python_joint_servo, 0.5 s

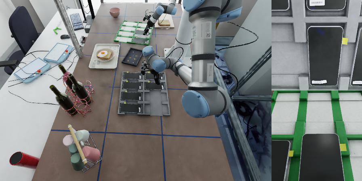R joints 12 -96 116 -68 68 92, 331 -357 46, 48 -8 -88, -16 -99 0, 76. L joints -30 -87 -120 -95 -127 -63, 217 383 95, -33 0 -94, 0 -100 0, 88. Camera 369 1127 995, 3 -58 -82, -100 -4 -1
right.servo_j([0.204, -1.674, 2.026, -1.181, 1.178, 1.603])
right.gripper.move(0.076)
left.servo_j([-0.520, -1.517, -2.101, -1.666, -2.209, -1.106])
left.gripper.move(0.088)

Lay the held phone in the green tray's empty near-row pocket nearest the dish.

right.servo_j([0.195, -1.645, 1.943, -1.128, 1.173, 1.610])
right.gripper.move(0.035)
left.servo_j([-0.517, -1.610, -1.863, -1.821, -2.200, -1.112])
